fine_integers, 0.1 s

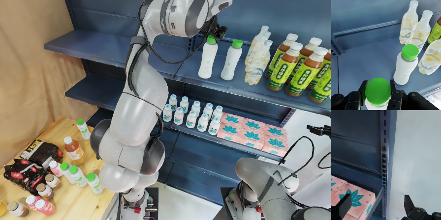R 240 -657 413, 85 0 -53, 0 -100 0, 88. L 369 -45 820, 53 -45 -72, -64 -77 1, 41. Camera -352 166 1118, 71 -2 -71, -1 -100 2
23964,-65660,41310,-27428,26,-15301,8840,36899,-4470,81996,25305,-9121,10138,4082

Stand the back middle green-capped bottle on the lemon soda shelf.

23964,-65661,41312,-27427,27,-15301,8840,42442,-5871,82398,25541,-8680,10609,129
